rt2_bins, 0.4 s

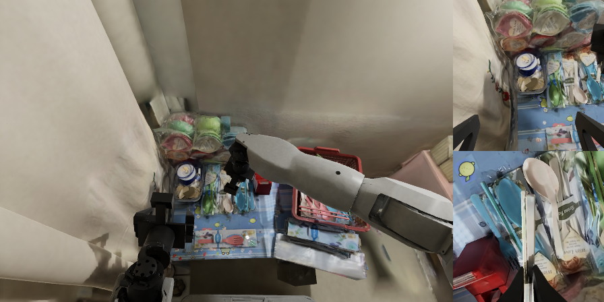R 546 26 132, -2 0 -100, 39 92 -1, 8. L 353 218 329, 81 5 -58, -2 -99 -12, 88. Base. Camera 158 60 889, 56 2 -83, 1 -100 -2

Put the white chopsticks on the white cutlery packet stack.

0 138 162 111 128 127 164 255 128 128 128 128 128 128 6 128 128 128
